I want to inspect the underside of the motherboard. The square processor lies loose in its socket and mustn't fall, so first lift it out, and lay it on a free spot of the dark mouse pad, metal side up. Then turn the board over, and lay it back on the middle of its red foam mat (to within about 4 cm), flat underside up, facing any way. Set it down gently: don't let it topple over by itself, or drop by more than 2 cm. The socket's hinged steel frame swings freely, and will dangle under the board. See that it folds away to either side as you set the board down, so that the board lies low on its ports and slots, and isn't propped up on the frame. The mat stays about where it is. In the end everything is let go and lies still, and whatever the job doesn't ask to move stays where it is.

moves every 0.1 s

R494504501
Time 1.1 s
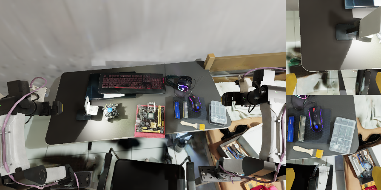C556 R611671353502589546600497502095 L384671344495589545600501508094

R487508503499500500500
R476514505498501501500
R467517507498502501500
R468517507498503501500
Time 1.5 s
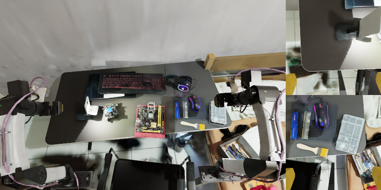C556 R602676354500591542600497506095 L384671344495589545600501508094

R469517508498505501500
R470517510499506501500
R467521511498506501500
R477517510498506501500
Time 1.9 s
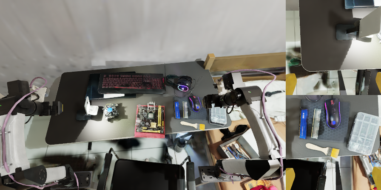C556 R590682355499592539600498507095 L384671344495589545600501508094

R477518510498506501500
R475518511498506501500
R467522510497505501500
R475518509498505501500
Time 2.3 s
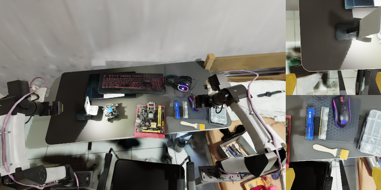C556 R581687357499593536600499505095 L384671344495589545600501508094

R475519509498505501500
R474518509498506500500
R465522510497504500500
R474519508497504500500
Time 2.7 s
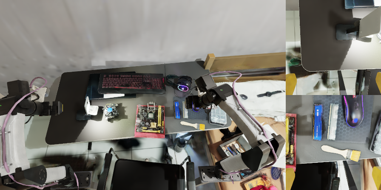C556 R571693359499594533600500504095 L384671344495589545600501508094

R475518509498505501500
R474516509499505501500
R466520510498504501500
R473516508498503500500
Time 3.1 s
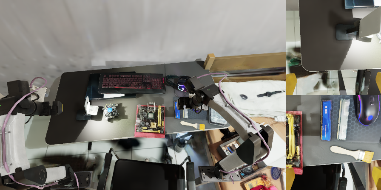C556 R562700360499596529600500503095 L384671344495589545600501508094

R473514510499504501500
R470511512500504501500
R463514513500504502500
R471512510500503501500
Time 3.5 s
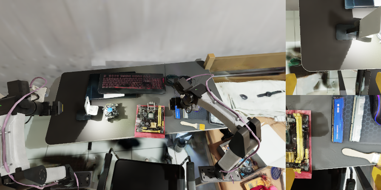C556 R552706362499597526600501501095 L384671344495589545600501508094

R473514509499504501500
R471513510499504501500
R463516513498503501500
R471514509
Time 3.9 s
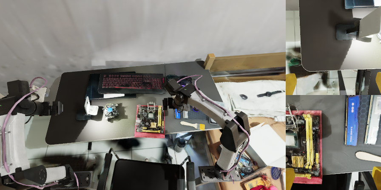C556 R544710365498597524600502500095 L384671344495589545600501508094

R472516507498503501500
R471516507498503501500
R463518509498503502500
R470516506498502501500
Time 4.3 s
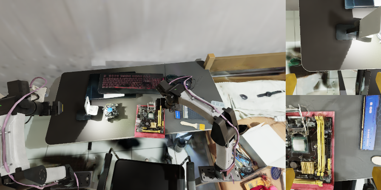C556 R533717367498597522600502499095 L384671344495589545600501508094

R471519504497502501491
R470519505497502501491
R464522507497502501495
R473520503496501500500
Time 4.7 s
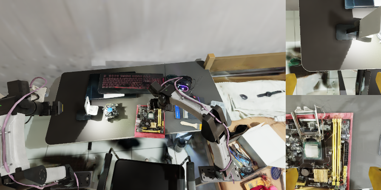C556 R525722370497598521600503498086 L384671344495589545600501508094

R477520500496502500492
R480516500496502500492
R480515502497502500500
R482516499496501499500
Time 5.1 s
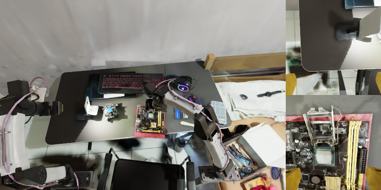C556 R516727372496598520600505497079 L384671344495589545600501508094

R487516496496501498500
R490513495496501498500
R493511496496501498500
R493510496497501498500
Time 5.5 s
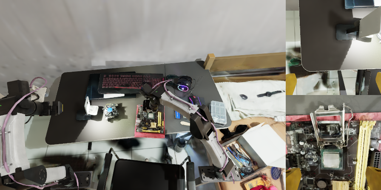C556 R513730372495598519600505497079 L384671344495589545600501508094

R494510496497501498500
R494511495496500498500
R493511495496500498500
R496510495496500498500
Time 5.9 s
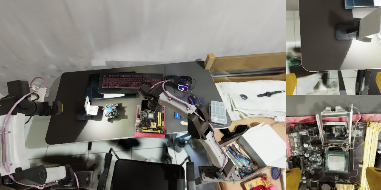C556 R510731373495598519600506496079 L384671344495589545600501508094

R498508493497500497500
R500507493497501497500
R500506493497501498500
R501506494497501498500
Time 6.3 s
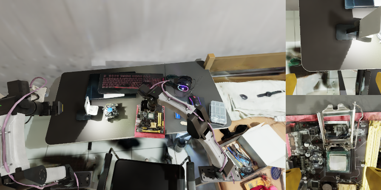C556 R510732372495598518600506496079 L384671344495589545600501508094

R501506495497500497500
R501506495498500498500
R500505496
R501502497
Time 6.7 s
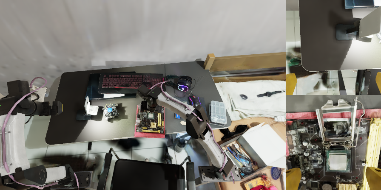C556 R509733372496599517600504496079 L384671344495589545600501508094

R502502498
R503502499
R503502499
hold
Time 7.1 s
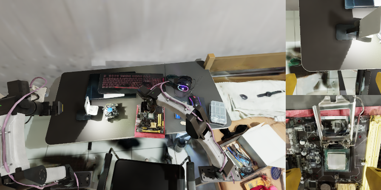C556 R510734371498599516600503496079 L384671344495589545600501508094

hold
R500497502
R500497502
R499497502
R499497501
R499497502
R499497502
R499497502
R499497501
R499497501
R500497501
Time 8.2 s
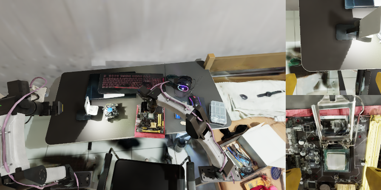C556 R510734371498599516600503496079 L384671344495589545600501508094

R500497501
R500497501
R499500499499500499481
R499503498499501499481
R499504497499501499490
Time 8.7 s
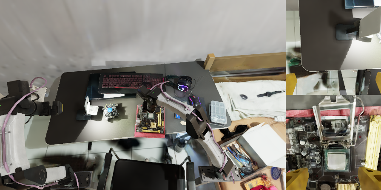C556 R510734371497599516600503496060 L384671344495589545600501508094

R500508496498502498481
R499510495497502497482
R499512494497502497490
R499515494496501496500
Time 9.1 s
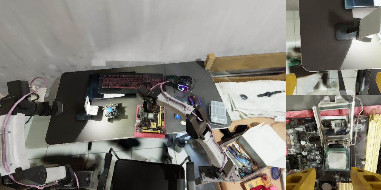C556 R510733371497599516600504494042 L384671344495589545600501508094

R500520493496501496500
R500521494496501495500
R501522494496501495500
R502524494495500495500
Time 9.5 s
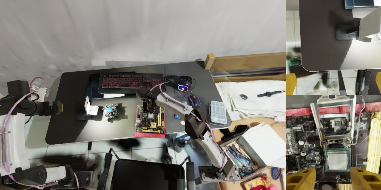C556 R510735370499599515600503493042 L384671344495589545600501508094

R502523494496500495500
R502522494496500495500
R502522494496500495500
R502524494495500495500
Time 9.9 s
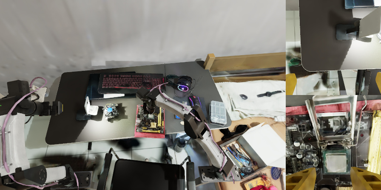C556 R510737370500599514600501493042 L384671344495589545600501508094

R503525494495500495500
R502524494496500495500
R502521495496500496500
R502521494496500495500
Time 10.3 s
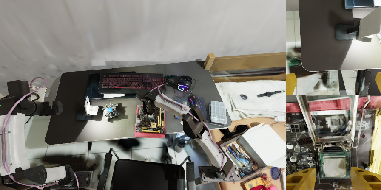C556 R510740370501599512600499493042 L384671344495589545600501508094

R503524494496500495500
R503523494496500495500
R502522494496500495500
R503523494496500495500
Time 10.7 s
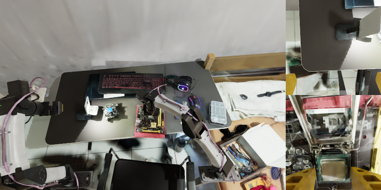C556 R511742369503599511600498493042 L384671344495589545600501508094

R502523494496500495500
R502522494496500495500
R503523494496500495500
R503524493496500495500
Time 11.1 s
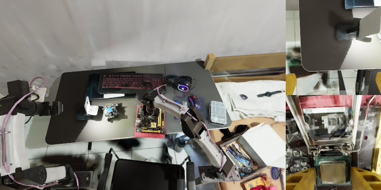C556 R511743369503599510600497493042 L384671344495589545600501508094

R504527493495500495500
R505530492495500494500
R500500500500500500500
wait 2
R501502499
R501502499499500499495
R501502499500500499495
R501502499500500500494
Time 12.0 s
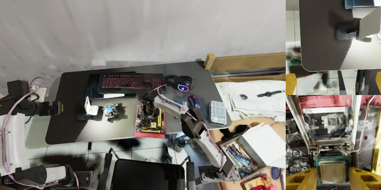C556 R511743369503599510600497493038 L384671344495589545600501508094

R500502499500500500494
R500502499499500500495
R501502499499500499494
R501502498499500499494
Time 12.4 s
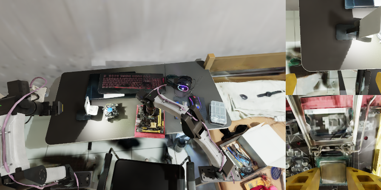C556 R511743369503599511600498493031 L384671344495589545600501508094

R501502499499500499494
R500502499499500500495
R500502500500500500507
R499496500
